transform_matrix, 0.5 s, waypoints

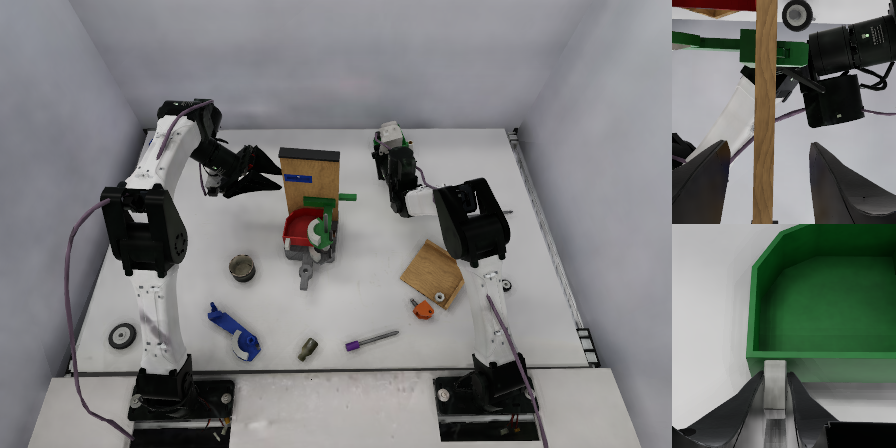R 624 -149 30, 96 15 -25, 20 -97 17, 10. L 422 125 183, -8 -71 -70, 100 -8 -4, 40. Camera -109 9 852, 53 -2 -85, -2 -100 1
right matrix: 0.213 0.196 0.957 0.624 0.214 -0.965 0.151 -0.149 0.953 0.172 -0.247 0.030; gripper: 0.010
left matrix: 0.026 0.996 -0.080 0.422 0.703 -0.075 -0.707 0.125 -0.710 -0.038 -0.703 0.183; gripper: 0.040

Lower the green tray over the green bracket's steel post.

right matrix: 0.199 0.198 0.960 0.621 0.216 -0.964 0.154 -0.150 0.956 0.177 -0.235 0.083; gripper: 0.000
left matrix: 0.029 0.996 -0.080 0.422 0.703 -0.077 -0.707 0.125 -0.710 -0.036 -0.703 0.183
